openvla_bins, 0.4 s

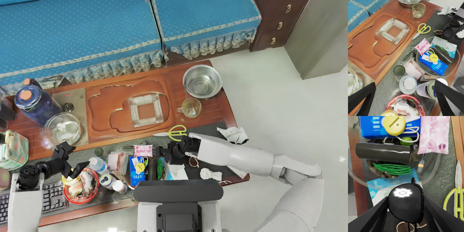R -19 199 1198, -42 40 81, -8 -91 41, 53. L -383 163 1018, 53 -21 82, 72 62 -30, 90. Camera 1307, -2 -41 -91

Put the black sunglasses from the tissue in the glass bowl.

95 141 121 129 125 129 132 128 128 128 128 128 128 253
